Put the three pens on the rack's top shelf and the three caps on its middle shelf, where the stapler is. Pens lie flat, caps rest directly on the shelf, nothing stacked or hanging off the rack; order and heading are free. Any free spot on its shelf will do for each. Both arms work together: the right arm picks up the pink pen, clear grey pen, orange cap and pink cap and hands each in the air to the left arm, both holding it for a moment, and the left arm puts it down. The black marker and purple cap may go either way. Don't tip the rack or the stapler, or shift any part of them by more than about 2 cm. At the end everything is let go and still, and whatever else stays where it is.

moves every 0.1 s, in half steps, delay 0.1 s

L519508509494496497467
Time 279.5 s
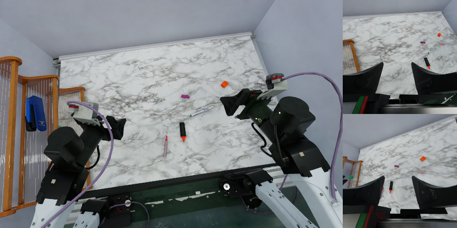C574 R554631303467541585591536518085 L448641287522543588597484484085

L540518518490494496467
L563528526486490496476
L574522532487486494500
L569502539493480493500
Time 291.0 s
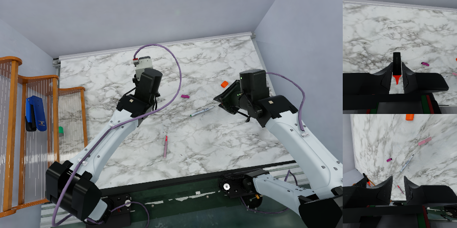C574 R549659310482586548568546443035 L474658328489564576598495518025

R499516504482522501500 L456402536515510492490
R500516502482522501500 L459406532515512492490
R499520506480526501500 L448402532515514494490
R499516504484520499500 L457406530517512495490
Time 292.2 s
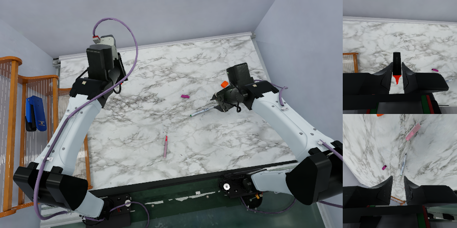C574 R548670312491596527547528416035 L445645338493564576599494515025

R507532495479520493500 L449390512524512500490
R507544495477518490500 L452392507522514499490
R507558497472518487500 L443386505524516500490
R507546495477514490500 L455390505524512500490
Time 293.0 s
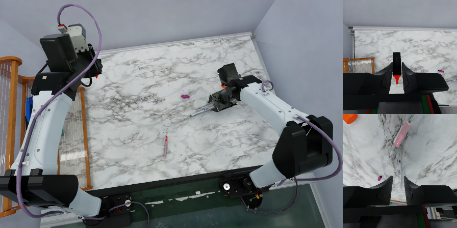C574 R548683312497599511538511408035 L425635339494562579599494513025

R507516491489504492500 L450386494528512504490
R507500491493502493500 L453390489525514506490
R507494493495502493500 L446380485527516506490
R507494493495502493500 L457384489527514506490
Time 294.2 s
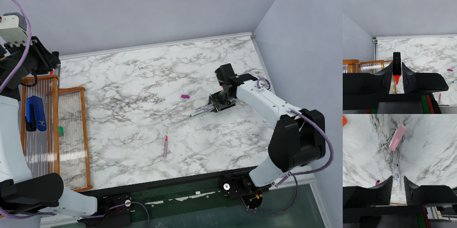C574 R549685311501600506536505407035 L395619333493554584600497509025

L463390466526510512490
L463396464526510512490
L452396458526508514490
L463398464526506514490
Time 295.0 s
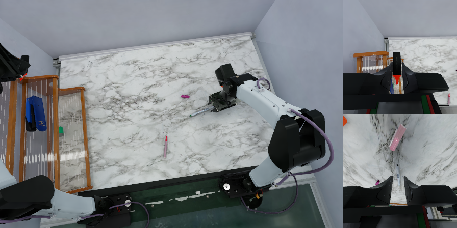C574 R549685311501600506536505407035 L375614324487551585599500516025

L459420463520496511490
L470428469519498511490
L470432469517498511490
L469436467517498511490
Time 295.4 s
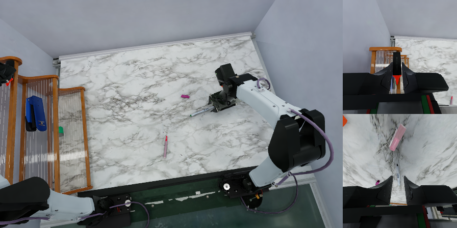C574 R549685311501600506536505407035 L366613319480551584597500523025

L474438472517500511490
L485442477515502508490
L497448483515504508490
L502450488513506508490
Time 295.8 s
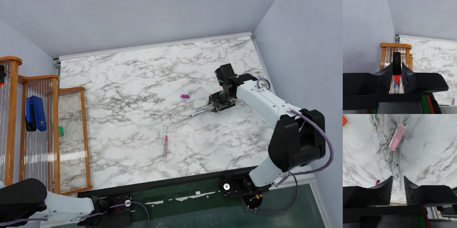C574 R549685311501600506536505407035 L360614316476551582596500528025

L504454490513506508490
L502456488513506506490
L500460488513506506490
L500464488511506506490
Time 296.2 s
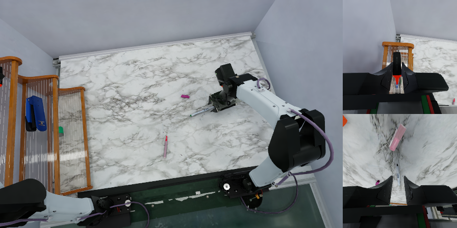C574 R549685311501600506536505407035 L359614314476552582596500529025

L503460492513506508490
L505458493511506508490
L507458493511506508490
L507458495511506508490
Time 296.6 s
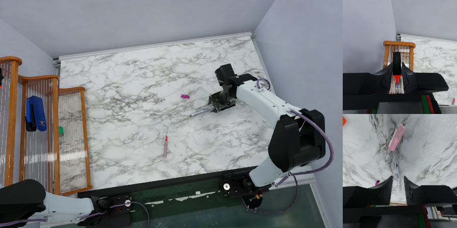C574 R549685311501600506536505407035 L359614314476552582596499529025

L507458493511506508490
L507458493511506508490
L509458495511506508490
L511460498511506508490
L510466502509504506490
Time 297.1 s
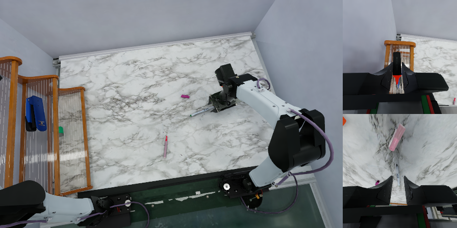C574 R549685311501600506536505407035 L359612313476550583596500527025

L503478505507502505490
L499492508
L497504508
L497508506
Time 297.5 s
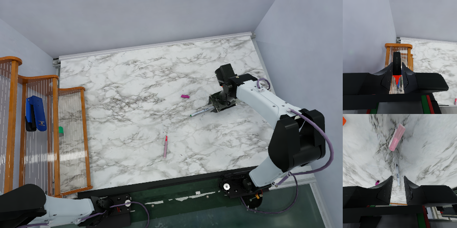C574 R549685311501600506536505407035 L359608313476546585596502526025

L499508504
L499506504
L499506504
L500506502
L500506502
L500506502
L498506502
L498506502
L496506501
L498506502
L498504502
L498504502
R490508498496498497500 L495512503498500498490
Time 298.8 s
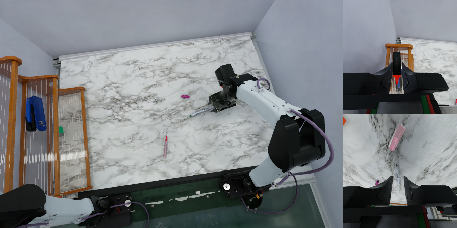C574 R549685311501600506536505407035 L359609313476546585596502527025

R482516497492494497500 L495518505
R478522499492494497500 L497522508497500495490
R475520502492494497500 L498522510
R481512507496496497500 L496524510497502495490
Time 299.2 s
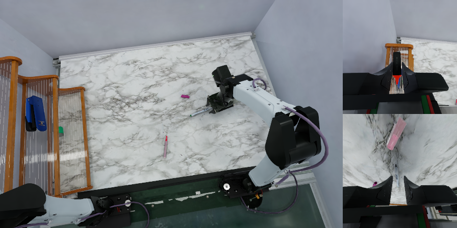C574 R547689309502600502539501408035 L359610313476547585596501527025

R486506512 L497522508
R489508508498498500500 L497520508497500495490
R491512509 L501518508
R488512510 L501518508
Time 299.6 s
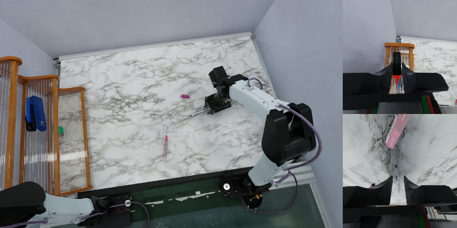C574 R546691309502600500540499408035 L358613314476549584596501527025

R488506512 L499514506
R490504513 L499510504
R490504511 L499510504
R490504511 L501512504
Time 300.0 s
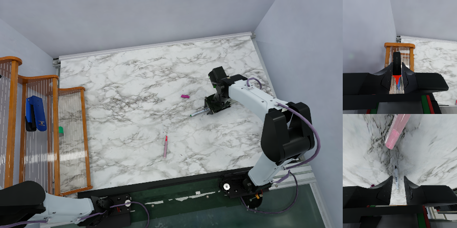C574 R546691310502600500540499408035 L358613314476549584596501527025

R493504509 L501512504
R495504505 L502510502
R498504502 L502506502
R500504500
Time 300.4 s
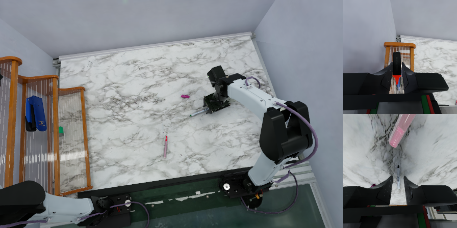C574 R545691310502600500541500409035 L358614315477550584596500527025

R500504500
R500504500
R500504500498500498465 L502500500498502498517
R500504500498500498465 L502500500498502500517
R502504500500500498478 L502500500498502500517
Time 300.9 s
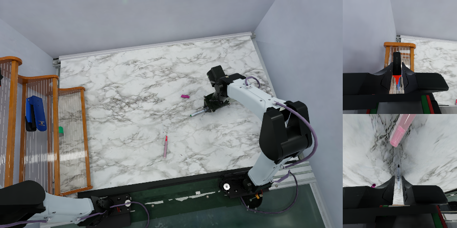C574 R544691310501600500541499409011 L358615315477549584596500527039

R504504499500500498490 L504498499
R504504499500500498490 L504498499
R504504499500500498490 L504498499
R504504499 L505498497
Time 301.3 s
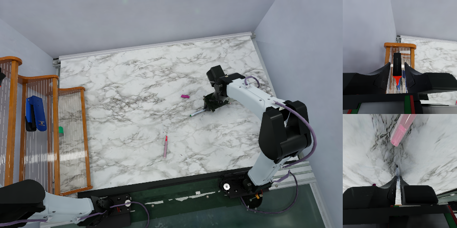C574 R544691311501600500541499409011 L357615315477550584596500527041

R500478498 L505464497505502505500
R496452497 L507430497513502510500
R483426495500494498490 L517420507516504513500
R471402493500486500490 L530424515516508513500
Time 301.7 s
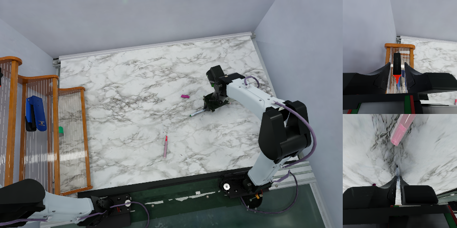C574 R543690311502600500542499409011 L358609315476547585596501527041

R467394491500484500490 L538444518513510510500
R466412483500476500490 L556456527511514508500
R466432474498470500490 L570460531509516507500
R464446472498464500490 L581462537509520506500
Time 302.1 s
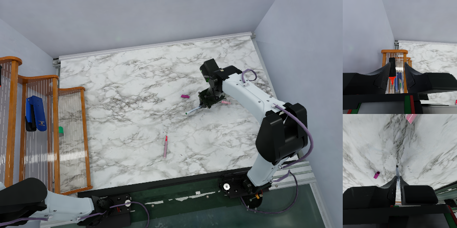C574 R536681311502600501550500413011 L365606320480544587598502521041

R473454480498472500490 L563462526509514506500
R472460483498470500490 L561464522509514506500
R471468481496468499490 L564472520507514505500
R463470478496464497490 L577474524507516505500
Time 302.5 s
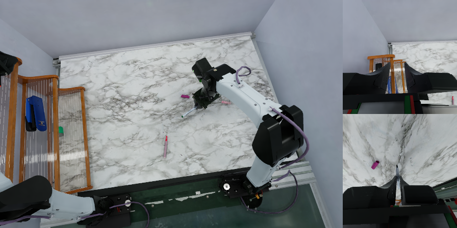C574 R530678309501600502561501421011 L376605325488544589599503512041

R471472479496470499490 L564476518508514503500
R469468477498468500490 L569482501508512503500
R469466477498466500490 L565488484506508503500
R463466476498462500490 L571488475508508503500
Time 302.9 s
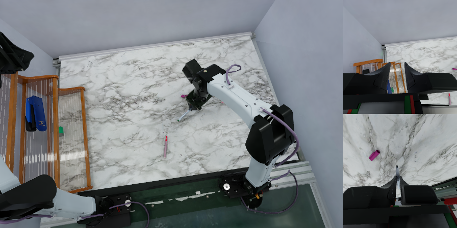C574 R523677307502600501572500431011 L387609328496547588600501503041

R454466470498458500490 L576476467514506504500
R453466466498456500490 L575474461517504505500
R461466467496460499490 L559476461517502505500
R465466468496460499490 L551482459517500505500
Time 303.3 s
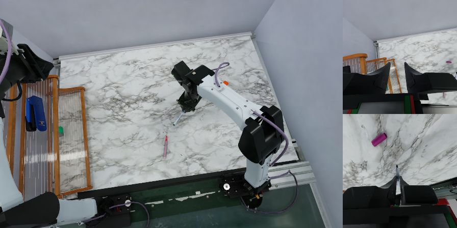C574 R514676303501600502584500446011 L401613322503548587600500497041

R465466466496458497490 L549490461516498502500
R467466464498458498490 L551504457514498502500
R465466462498458500490 L556506456514500500500
R468466461498460500490 L557504458516500502500
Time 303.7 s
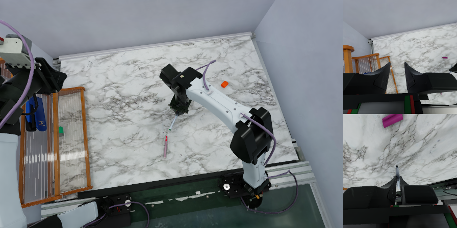C574 R506675299501600502593500463011 L411618316506548587600499494041

R469466463498460500490 L559504459516498501500
R482470473498470500490 L539494474516496502500
R488472476498474500490 L541494474514496500500
R493470479498478500490 L543498474514496500500
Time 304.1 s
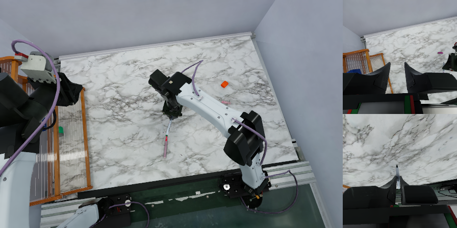C574 R501674294501600502597500478011 L421621310509547588600499490041

R493470483498478500490 L558512465510498500500
R494470485498482500490 L545504471510498500500
R500472488498488500490 L541502470512496498500
R507474491498492500490 L538506467514494498500
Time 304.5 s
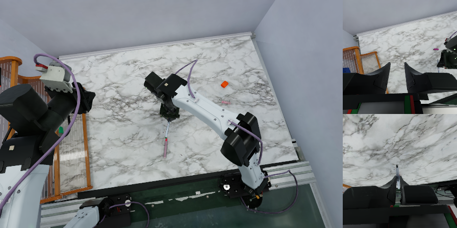C574 R498673293501600502599500485011 L431625305513547587599498487041

R511474496 L547522457511496498500
R509474497 L538510467511498498500
R509474497 L537506473512496498500
R509474497 L538510476512494498500
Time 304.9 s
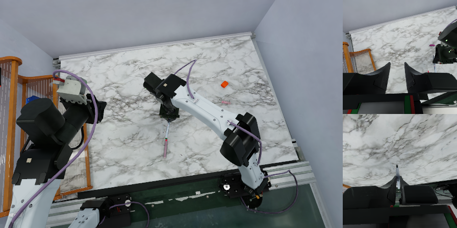C574 R499672292501600501599499486011 L439630298515548587599498484041

R506480499 L552526466511496498500
R504484499 L541516472511496498500
R500484502 L536510475511494496500
R498486502 L538510480511492496500
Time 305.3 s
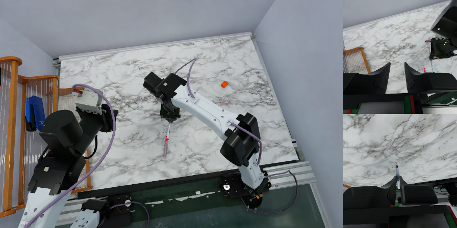C574 R500672292503600500599497488011 L448635293518548586598498480041

R496486501 L551520472511492496500
R496488501 L540516478509494495500
R496490501 L534516475511492494500
R498490502 L532514475511490494500
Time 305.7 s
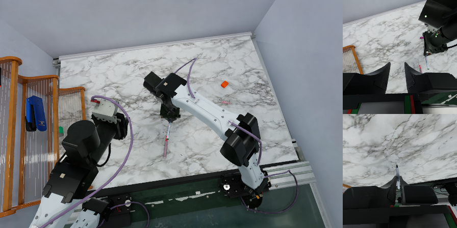C574 R500671292502600500599498488011 L458640287521549585597497477041

R498492502 L544522464511492494500
R498496500 L537512473511494494500
L532514477511490492500
R498504500 L534516479511488492500
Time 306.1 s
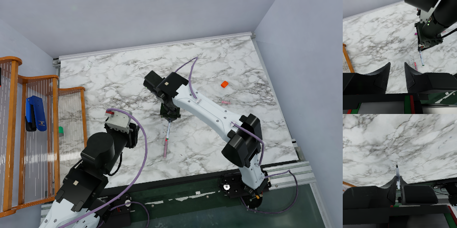C574 R499669292501600501599500488011 L467644281524549584597497474041

R498506500 L547526471509490491500
R500506500 L536518479509492491500
R500506502 L531516485509488491500
R500506502 L537518486509488491500
